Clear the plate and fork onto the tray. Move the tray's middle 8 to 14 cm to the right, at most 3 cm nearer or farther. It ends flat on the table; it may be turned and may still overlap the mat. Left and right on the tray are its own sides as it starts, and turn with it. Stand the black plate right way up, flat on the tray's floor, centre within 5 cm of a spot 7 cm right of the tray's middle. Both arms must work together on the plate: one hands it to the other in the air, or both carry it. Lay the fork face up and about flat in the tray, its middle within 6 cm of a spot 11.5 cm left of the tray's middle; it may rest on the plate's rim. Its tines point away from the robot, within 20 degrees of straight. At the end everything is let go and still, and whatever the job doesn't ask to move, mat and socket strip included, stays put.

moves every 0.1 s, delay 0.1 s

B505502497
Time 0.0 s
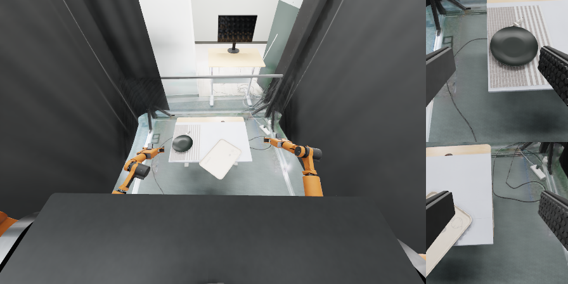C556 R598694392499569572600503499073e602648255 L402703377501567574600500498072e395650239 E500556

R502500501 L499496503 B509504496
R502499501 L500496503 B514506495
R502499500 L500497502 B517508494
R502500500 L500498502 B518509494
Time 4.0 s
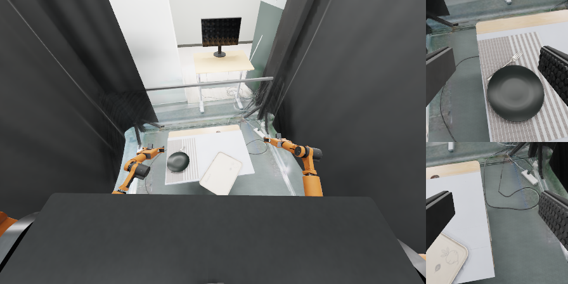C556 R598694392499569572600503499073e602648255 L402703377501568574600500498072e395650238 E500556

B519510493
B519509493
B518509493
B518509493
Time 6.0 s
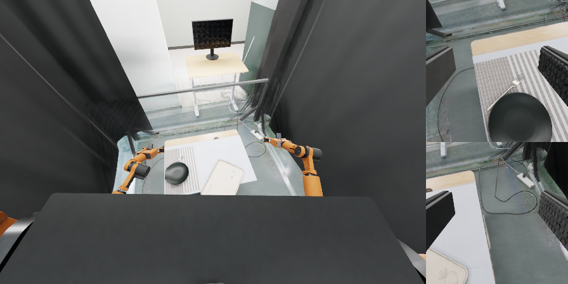C556 R598694392499569572600503499073e602648255 L402703377501568574600500498072e395650238 E500556

B518509493
B518509494
B518509494
B518510493
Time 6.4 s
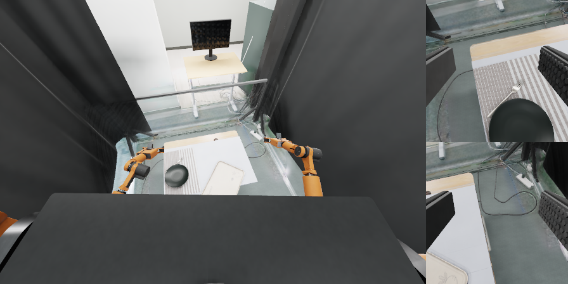C556 R598694392499569572600503499073e602648255 L402703377501568574600500498072e395650238 E500556

B518510493
B518510493
B518509493
B518509494
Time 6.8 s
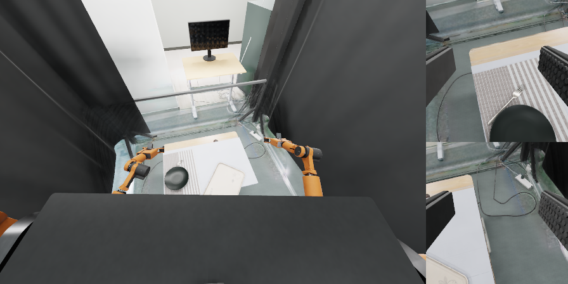C556 R598694392499569572600503499073e602648255 L402703377501568574600500498072e395650238 E500556

B518509494
B518509493
B518509493
B518510493
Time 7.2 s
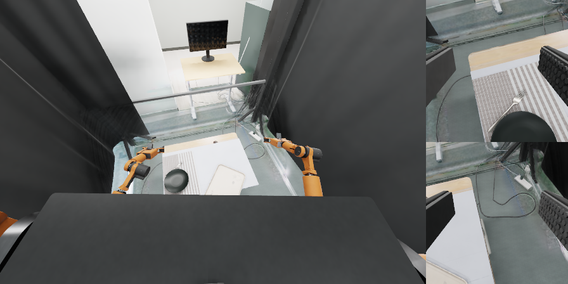C556 R598694392499569572600503499073e602648255 L402703377501568574600500498072e395650238 E500556

B518510493
B518510493
B518509493
B518509494
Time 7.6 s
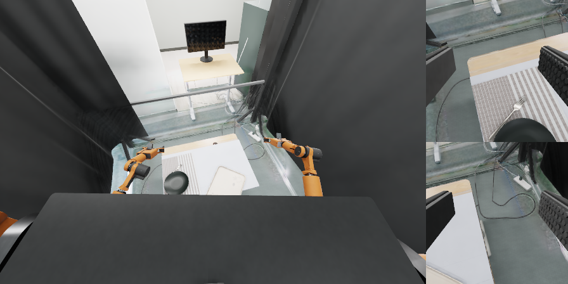C556 R598694392499569572600503499073e602648255 L402703377501568574600500498072e395650238 E500556

B518509494
B518509494
B518510493
B518510493
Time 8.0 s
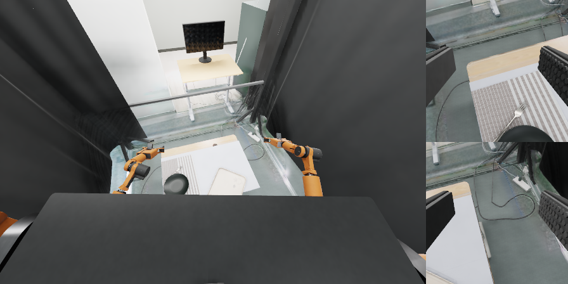C556 R598694392499569572600503499073e602648255 L402703377501568574600500498072e395650238 E500556

B518510493
B518509493
B518509493
B518509493
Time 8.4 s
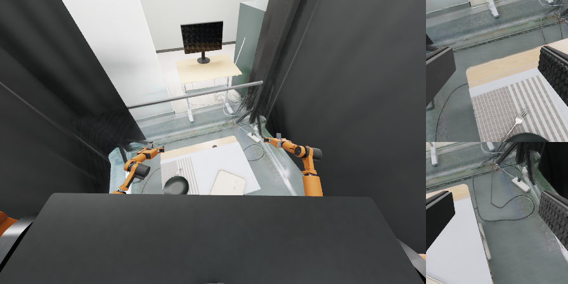C556 R598694392499569572600503499073e602648255 L402703377501568574600500498072e395650238 E500556

B518509493
B518510493
B518510494
B518510494
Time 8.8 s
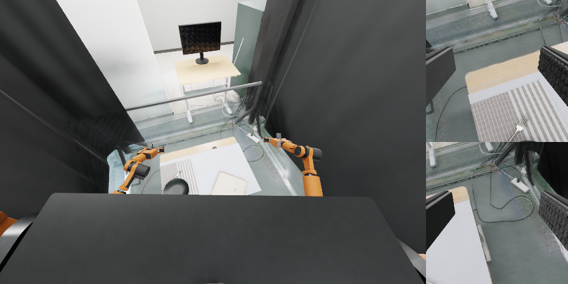C556 R598694392499569572600503499073e602648255 L402703377501568574600500498072e395650238 E500556

B514507495
B509505497
B505503498
hold
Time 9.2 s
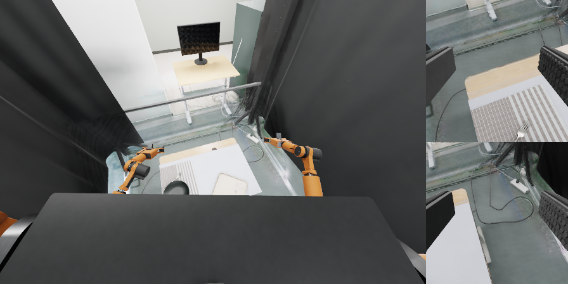C556 R598694392499569572600503499073e602648255 L402703377501568574600500498072e395650238 E500556

hold
R500507500e500507500 L500507500e500507500
R500514500e500514500 L500514500e500514500
R500518500e500518500 L500518500e500518500
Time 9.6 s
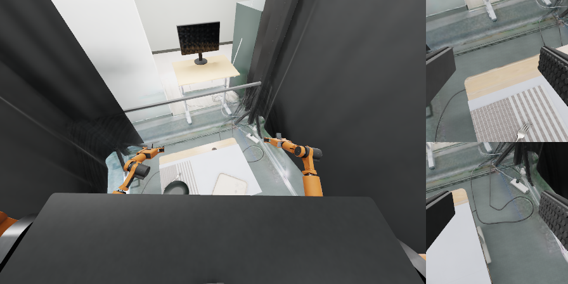C556 R598694392499569572600503499073e602648255 L402703377501567574600500498072e395650238 E500556

R500517500e500518500 L500518500e500518500
R500518500e500518500 L500518500e500518500
R500518500e500518500 L500518500e500517500
R500518500e500518500 L500518500e500517500
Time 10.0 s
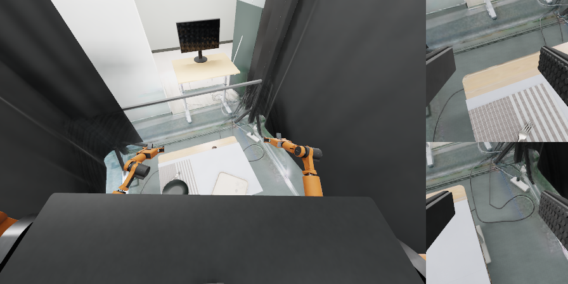C556 R598694392499569572600503499073e602648255 L402703377501567574600500498072e395650238 E500556

R500518500e500518500 L500518500e500518500
R500518500e500518500 L500518500e500518500
R500518500e500518500 L500518500e500518500
R500517500e500518500 L500518500e500518500
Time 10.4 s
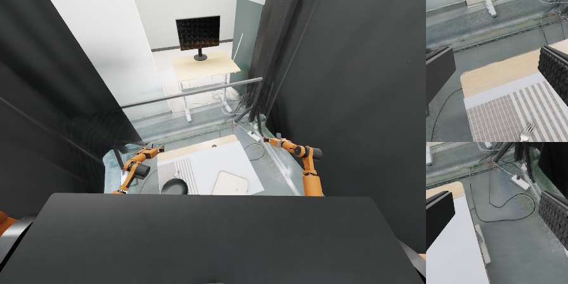C556 R598694392499569572600503499073e602648255 L402703377501567574600500498072e395650238 E500556

R500517500e500518500 L500517500e500518500
R500518500e500518500 L500517500e500517500
R500518500e500518500 L500518500e500517500
R500518500e500518500 L500518500e500518500
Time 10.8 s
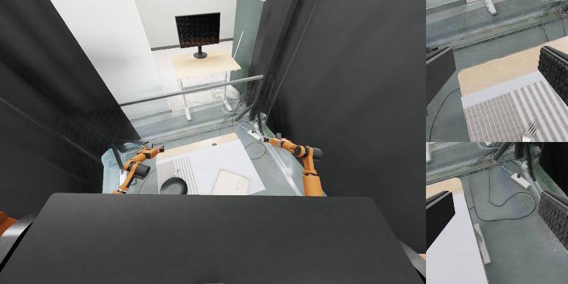C556 R598694392499569572600503499073e602648255 L402703377501567574600500498072e395650238 E500556

R500518500e500518500 L500518500e500518500
R500518500e500518500 L501518500e500518500
R500518500e500518500 L500518500e500518500
R500518500e500518500 L500518500e500518500
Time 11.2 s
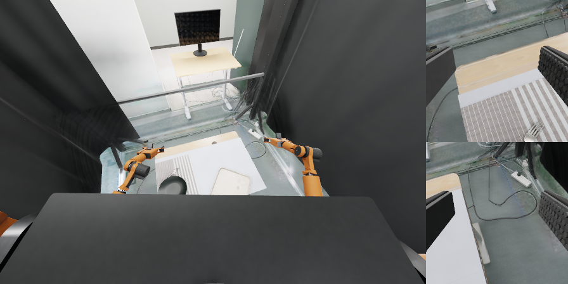C556 R598694392499569572600503499073e602648255 L402703377501567574600500498072e395650238 E500556

R501518500e500518500 L500518500e500517500
R500517499e500517499 L500518500e500517500
R500517500e500518500 L500518500e500518500
R500518500e500518500 L500518500e500518500
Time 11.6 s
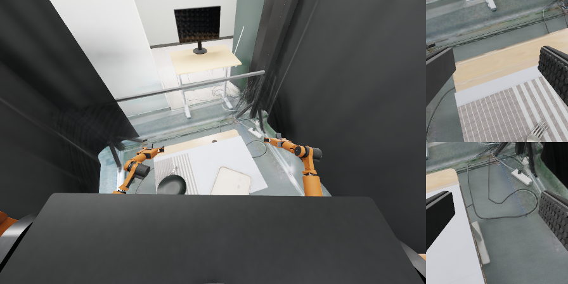C556 R598694392499569572600503499073e602648255 L402703377501567574600500498072e395650238 E500556

R500518500e500518500 L500518500e500518500
R500518500e500518500 L500518500e500518500
R500518500e500518500 L500518500e500518500
R500512500e500512500 L500512500e500512500
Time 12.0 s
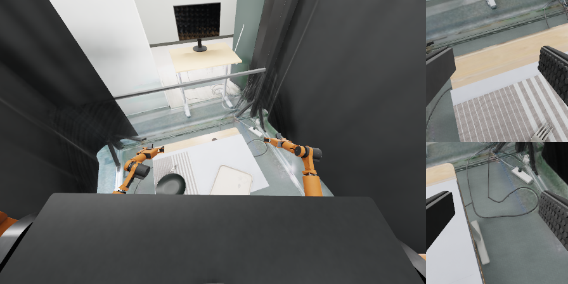C556 R598694392499569572600503499073e602647255 L402703377501567574600500498072e395650238 E500556

R500506500e500506500 L500506500e500506500
R500502500e500503500 L500502500e500503500
R500503500e500504500 L501502500e500504501
R500503500e500505500 L501503501e500505501
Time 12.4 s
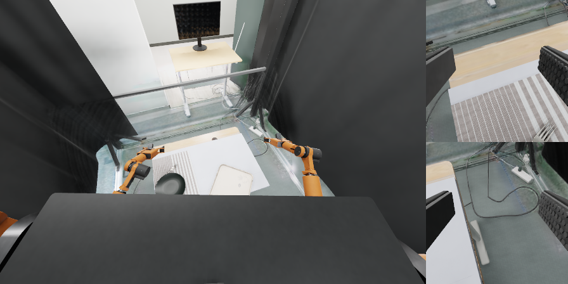C556 R598695392499569572600503499073e602648255 L403704377501567574600500498072e395650238 E500556

R500503500e500506500 L500503500e500506501
R500503500e500505500 L500503500e500505500
R500502500e500504500 L500503500e500504500
R500503500e501504500 L500503500e500504500
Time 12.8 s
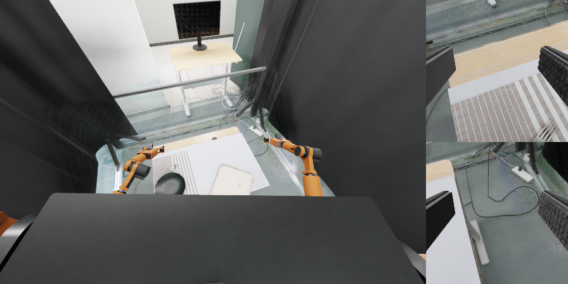C556 R598695392499569572600503499073e602648255 L402704377501567574600500498072e395650238 E500556

R500503500e501505500 L500503500e500505500
R501503499e500506500 L500502500e499506501
R500503500e500505500 L500503500e499505500
R500503500e500504500 L500503500e500504500
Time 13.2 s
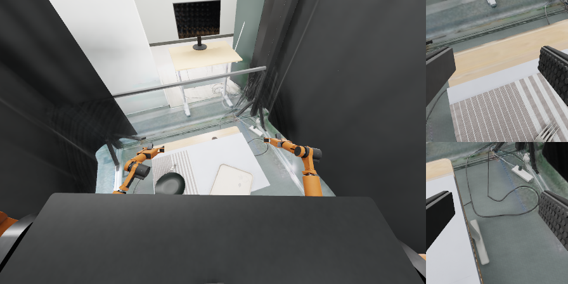C556 R598695392499569572600503499073e602648255 L402703377501567574600500498072e395650238 E500556

R500503500e500505500 L501503500e500505500
R500503500e500505500 L500502500e500506501
R500502500e500503500 Le500503500
Re500501500 Le500501501
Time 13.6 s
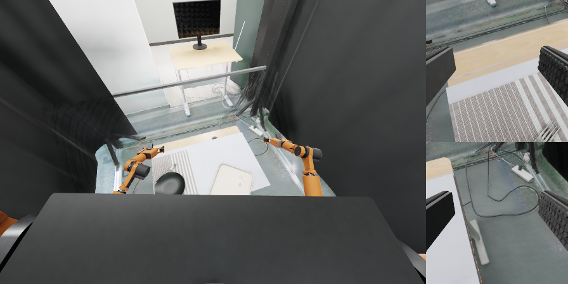C556 R598694392499569572600503499073e602648255 L403703377501567574600500498072e395650238 E500556

Re500501500 Le500501501
Re500501500 Le500501501
Re500501500 Le500501501
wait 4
R492503495498496498482 L500500497498500499500
R485506490495492497482 L499500493496499498500
R472511483491486494487 L497499487494498496500
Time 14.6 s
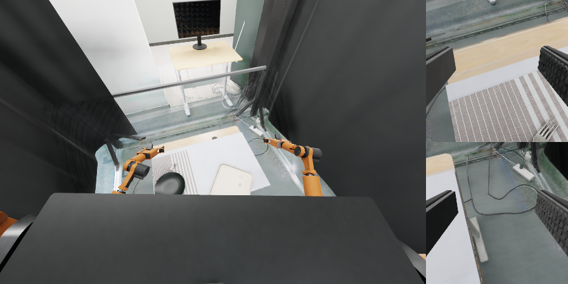C556 R596695390498571571600501502061e602648255 L402703376502569572600499499072e394650239 E500556

R462514477489481492500 L496499482492498494500
R455516473487478491500 L495498477488497492500
R453517472486477490500 L494497473486496491500
R452516472486476490500 L494496471486496490500
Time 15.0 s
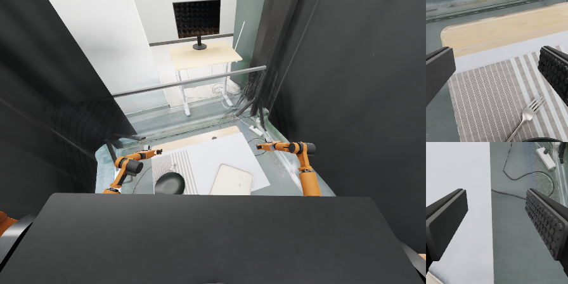C556 R580702380489583555594491532053e603647260 L401703367506578562599489503072e389649240 E500556

R452516471486476490500 L494497469485496490500
R452516472486476490500 L493496468485496490500
R452516472486476490500 L493495469485496490500
R451516472486476490500 L493496471485496490500
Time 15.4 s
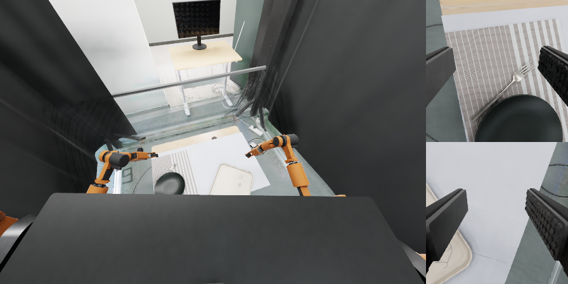C556 R559709367486594531575489566053e597644270 L398701354516589543596476514072e382648243 E500556

R451516472486476489500 L494496472486496491500
R454514474487478490500 L495497477489497493500
R458513476488479491500 L496498481491498494500
R469509483491485494500 L497498487493498495500
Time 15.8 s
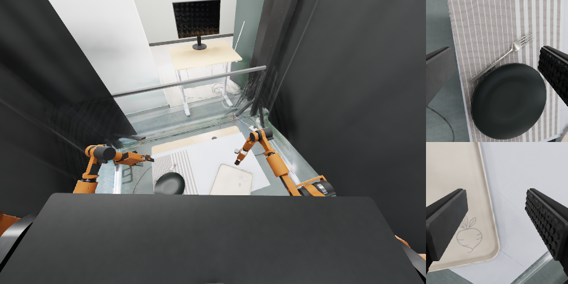C556 R540716355495600508546495588053e585639282 L396700343525593527592468524072e377646247 E500556

R479505489494490496500 L497498491495499497500e503500504
R490503495497495498500 L499499496e505501502
R496501499
R500500500
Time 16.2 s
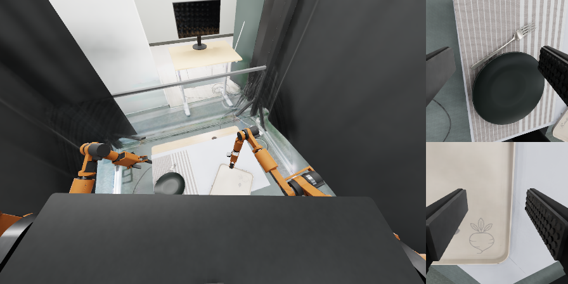C556 R532718351499600500534500594053e576636287 L395699339528594522590467527072e377645248 E500556

hold
hold
R508505500500500500480
R515510499500500500480
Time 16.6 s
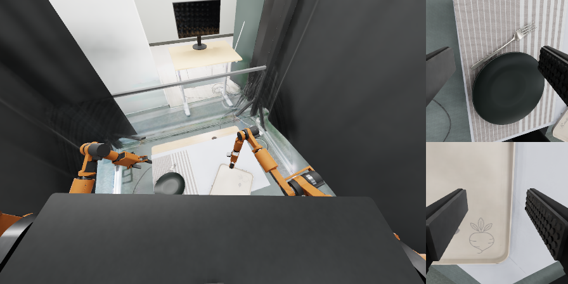C556 R533719351499600500534500594051e577636287 L395699339528594522590467527072e377645248 E500556

R529519498500500500486
R539525497
R537526497
R529524497
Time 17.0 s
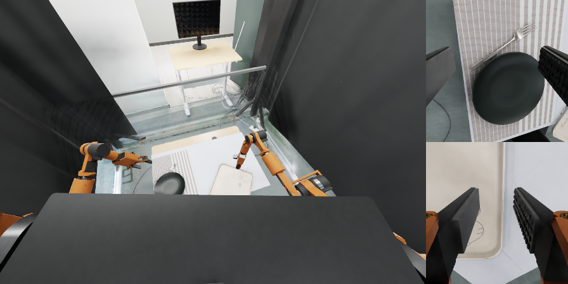C556 R546726351500600501534500594032e584638284 L395699340528594522590467527072e377645248 E500556

R517521498
R509518499
R503516500
R500516500
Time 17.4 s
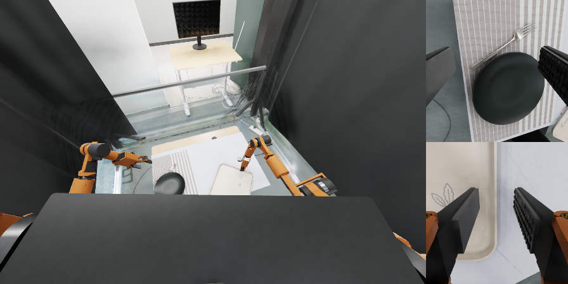C556 R552735351500600500534500594033e588640282 L395699340528594522590467527072e377645249 E500556

R499509499
R500503499
R500500500
hold
